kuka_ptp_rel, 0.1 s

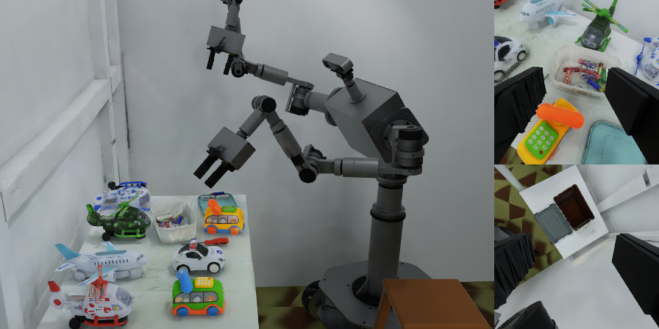R joints 59 54 -120 65 -132 146 -12, 416 -404 373, 31 3 -95, 65 -73 19, 72. L joints -34 102 -103 -65 41 103 -20, 666 273 170, 72 10 -68, 21 -97 9, 60. Camera 1057 1743 766, -32 -88 -34, -94 34 0

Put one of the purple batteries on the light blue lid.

L: PTP_REL {A1 -2.22, A2 -0.96, A3 -0.94, A4 9.11, A5 -0.48, A6 -3.35, A7 -3.35}
L: GRIP(59.4)
